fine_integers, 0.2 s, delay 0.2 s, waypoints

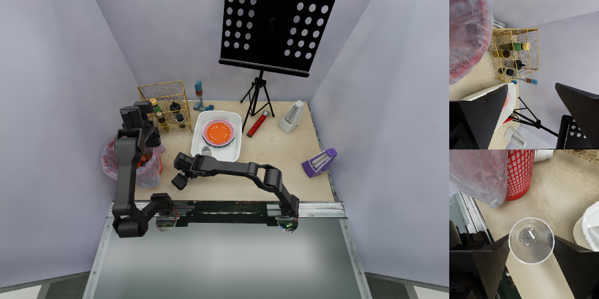R 160 213 113, 23 53 -82, 82 -55 -13, 56. L 316 315 342, 86 2 -51, 51 2 86, 81. Camera -166 13 950, 48 0 -88, 0 -100 0
15962,21260,11263,-23843,-12084,-6483,5578,31607,31524,34242,15642,16198,9110,8127

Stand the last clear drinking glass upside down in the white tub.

15799,17341,13452,-23169,-8391,-6795,1532,33611,26152,32423,16063,14201,8679,7647
